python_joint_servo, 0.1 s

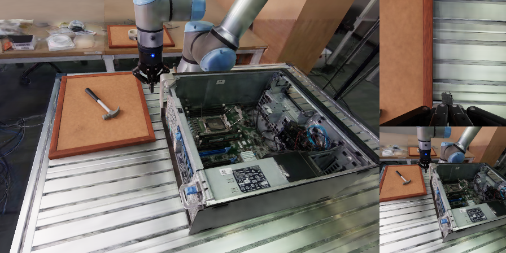R joints 6 -118 151 -124 -90 -85, 215 155 68, -1 0 -100, -100 -2 1, 1. Camera 301 744 508, -28 -63 -73, -95 29 12
arm.servo_j([0.099, -2.058, 2.634, -2.160, -1.576, -1.485])
arm.gripper.move(0.001)

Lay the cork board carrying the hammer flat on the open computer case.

arm.servo_j([0.099, -2.050, 2.639, -2.173, -1.577, -1.484])
arm.gripper.move(0.000)
